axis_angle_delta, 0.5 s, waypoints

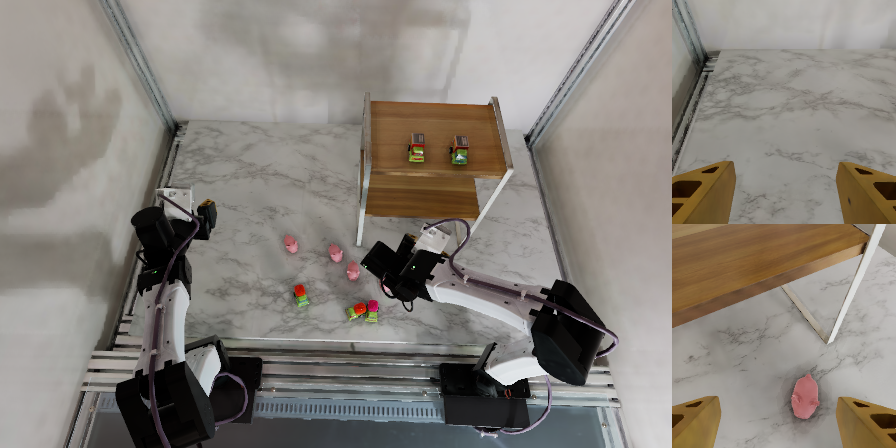R 270 -170 152, 73 -42 -53, -50 -87 0, 59. L 336 369 212, 93 -2 -36, -2 -100 0, 49. Camera -127 47 978, 48 0 -88, 3 -100 2

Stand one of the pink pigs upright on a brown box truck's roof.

right position: -0.1 -2.3 -8.3; rotation: -0.14 -0.24 -0.96 12.6; gripper: 5.9
left position: 0.0 0.0 0.0; rotation: -0.53 0.48 -0.70 0.1; gripper: 5.0
